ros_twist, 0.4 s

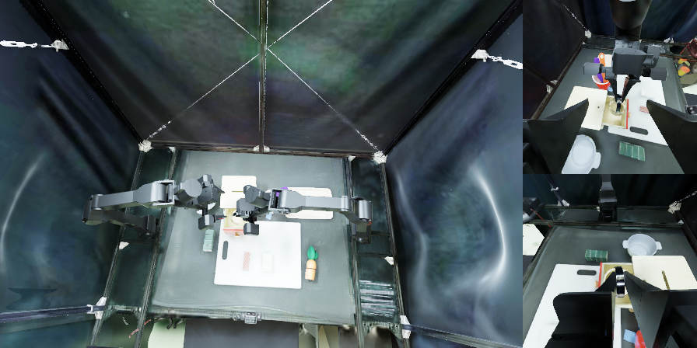R 38 60 195, -4 72 -69, 100 5 -1, 9. L 47 111 290, 10 -74 -67, -99 -15 1, 86. Camera -237 -34 1233, 40 1 -92, 2 -100 0

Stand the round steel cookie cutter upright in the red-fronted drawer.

right_twist: {linear: {x: 0.023, y: 0.049, z: -0.250}, angular: {x: -0.55, y: -0.04, z: 0.01}}
right_gripper: {position: 0.000}
left_twist: {linear: {x: 0.000, y: 0.000, z: 0.000}, angular: {x: 0.00, y: 0.00, z: 0.00}}
left_gripper: {position: 0.086}
